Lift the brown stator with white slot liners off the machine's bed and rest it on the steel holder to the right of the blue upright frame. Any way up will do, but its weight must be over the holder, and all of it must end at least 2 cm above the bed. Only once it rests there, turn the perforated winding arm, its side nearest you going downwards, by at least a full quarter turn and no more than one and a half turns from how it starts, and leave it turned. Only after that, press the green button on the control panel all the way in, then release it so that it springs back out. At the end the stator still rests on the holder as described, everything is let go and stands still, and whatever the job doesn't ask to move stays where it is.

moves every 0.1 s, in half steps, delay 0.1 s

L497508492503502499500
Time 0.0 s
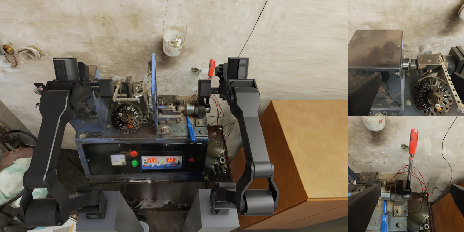C556 R543646384497563578600500504086 L427642380499559581600499502086

L494516483507504498500
L493540463514512497495
L490556449522518498495
L508586447529520498492
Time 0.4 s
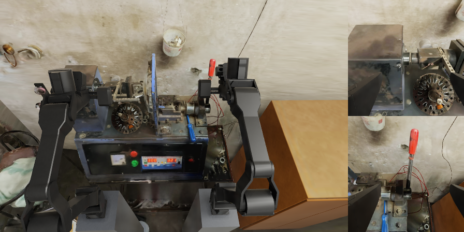C556 R543646384497563578600500504086 L426648375503553585600497498080

L528600451534522496500
L550608470532520495491
L561604487531516497500
L563590499526512499494
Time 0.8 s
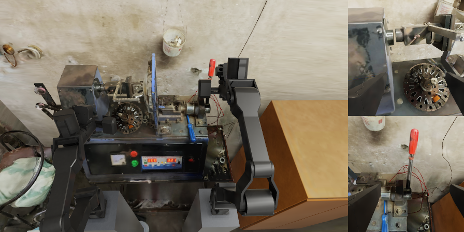C556 R543646384497563578600500504086 L433667367517534592598497483070

L556580500522510498500
L538552502516508498500
L523532501511504500500
L510512502
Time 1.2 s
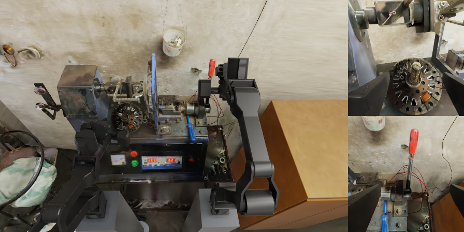C556 R543646384497563578600500504086 L442681367523521595597499476065

L504504500
hold
hold
hold
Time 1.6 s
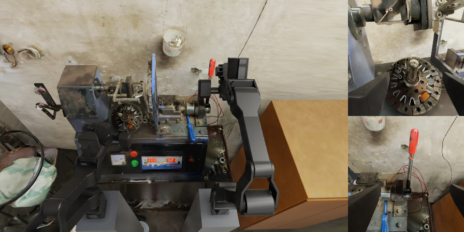C556 R543646384497563578600500504086 L443682367523520595597500476065

hold
L503502508500500500496
L503506514
L507512533501500498485
L510518547501500498492
L513520554501500498483
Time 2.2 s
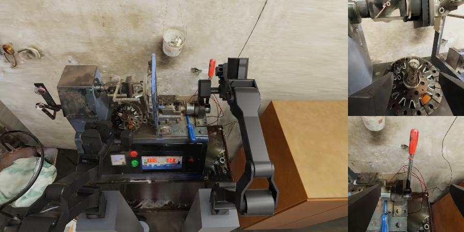C556 R543646384497563578600500504086 L444684371524520595597499476050

L513522554501500498495
L510516540500500500490
L507510526
L502506511500500500462
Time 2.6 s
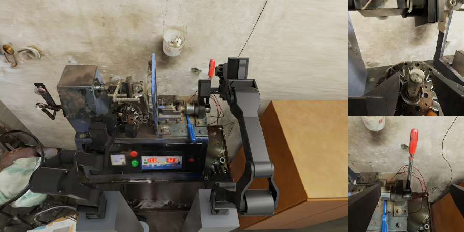C556 R543646384497563578600500504086 L446688381524520595597499476035

L500502504500500500468
L500500500500500500482
L502498501500500500487
L502500501500500500487
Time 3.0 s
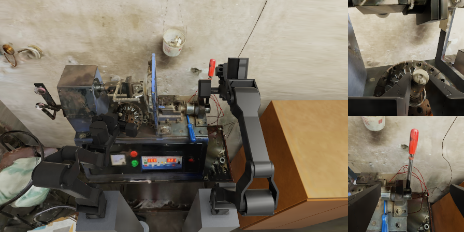C556 R543646384497563578600500504086 L446689382523520595597499477014

L502500501500502500487
hold
hold
hold
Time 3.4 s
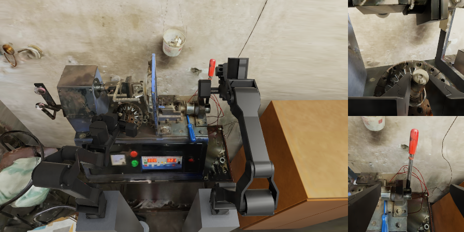C556 R543646384497563578600500504086 L446689382523520595597499476014

hold
R491504490502496501500 L501486496503500499490
R483510478506490502500 L500472494
R459522452511476504500 L513458471499510504490
R440530429517466505500 L525446452496522509490
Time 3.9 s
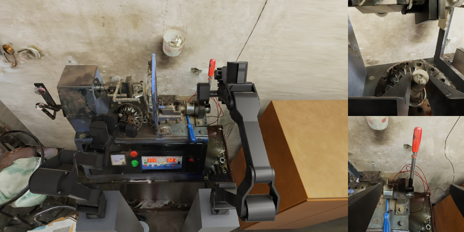C556 R540648380493561579600501508086 L447688380524523594597498475013

R423540410521456506494 L542448431491536518490
R416544401525452508494 L552450417486544520490
R413544398527448508494 L560452412488546519490
R413544398527448508500 L568450408491548518490
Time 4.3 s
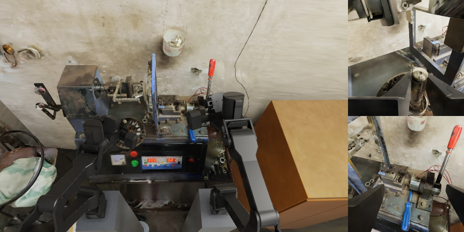C556 R525655363466548581593502537078 L455682364544537582587504452013

R416544401525446508494 L573450411496548516490
R419546404524446509500 L574448415499548513490
R423542406524448509495 L576450416503548510490
R423542406524448509500 L578450416503548508490
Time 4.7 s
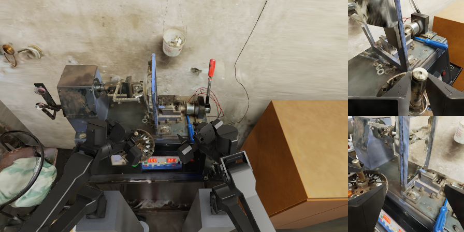C556 R508664343435531570573498569072 L470675346563548561566508425013

R429538412522450509500 L574454421506546507490
R434538421522452509500 L567456427506542507490
R453526443517466505500 L547466450505530504490
R471520463510478502500 L531470469506518500490
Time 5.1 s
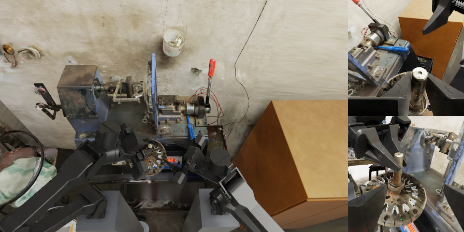C556 R494671326413516547546489588071 L484669330576553539539511409013

R489506485504492501500 L514480491505508498490
R495502496 L504482500505502498490
L501484503
L502484501504500495490
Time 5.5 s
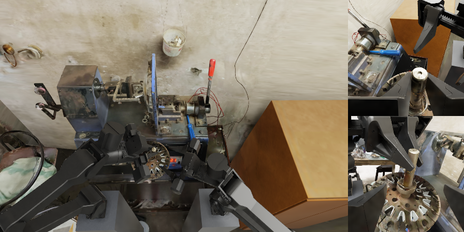C556 R492672323410514542540486590071 L486668327577554535533512407013

L501484503504500495490
L501484503506500496490
L501488503
L501494503
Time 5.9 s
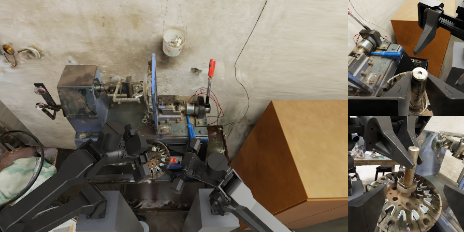C556 R492672323410514542541486590071 L486667327578552535534513407013

hold
hold
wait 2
R488502504499498502490
R477502508496498505490
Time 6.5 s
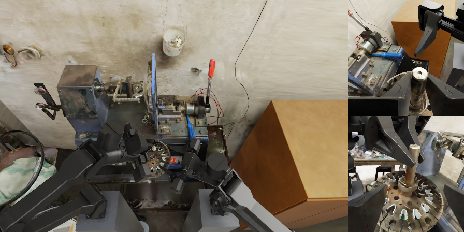C556 R491672323410514542540486590067 L487666328578551536534514407013

R453506516495498507479
R435510524493498506483
R445508519496498505483
R464506516
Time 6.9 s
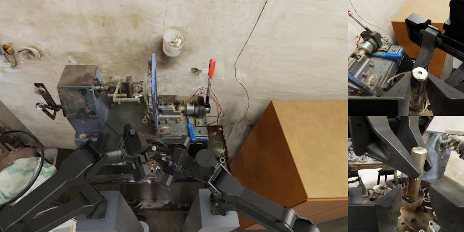C556 R482674327409512540540491591036 L487666328578551536534514407013

R483502506500500500460
R493500502500500500470
R500500500500500500480
R501500503500502500487
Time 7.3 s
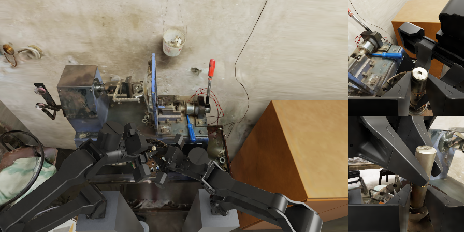C556 R478675328409513540539492592013 L486666328578552536534514407013

R499502502498502499487
R500502500498500499487
hold
hold
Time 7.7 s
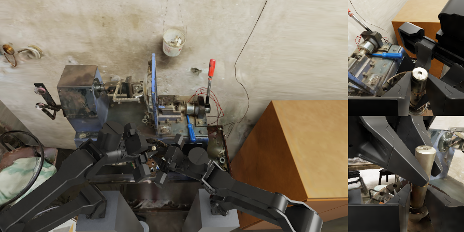C556 R478675328409513540539492592013 L486666328578552536534514407013

hold
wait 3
R500494500502500501490 L501502498497500501516
R499492502501500503490 L499504497497500501516
R499494502 L499504497499500502515
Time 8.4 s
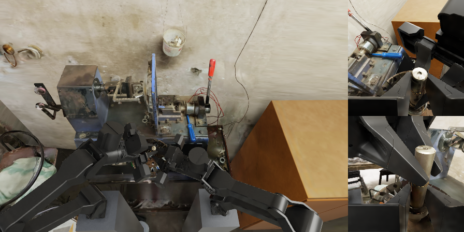C556 R478677328410515540539493592013 L487665328579550536533515407022

R498486499 L497516501
R503470508505502504490 L491510496494498504500
R511470517504506501490 L486498492494498504500
R529470541501514492490 L471474502493492506510
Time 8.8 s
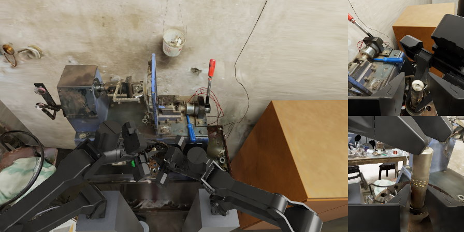C556 R480679329411519541541494591013 L487662327579548536534515407028

R541468559499518487490 L458458514491486507510
R553464579496522481490 L447456554487470506500
R560466590498526478490 L440464588485456505493
R559464596500526478490 L436468604483450504488
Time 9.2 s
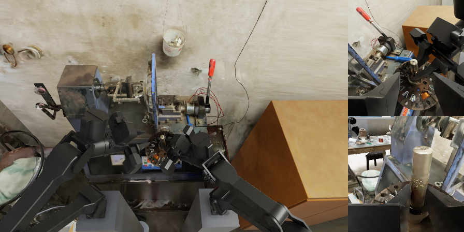C556 R489677342421533552552492585013 L478650333574549546546513412035

R556466599501524481490 L436470604484448502495
R547468604503522486490 L437486602480448503495
R540468608506520490490 L437492596479448505495
R520474613508518495490 L438510587474448505490
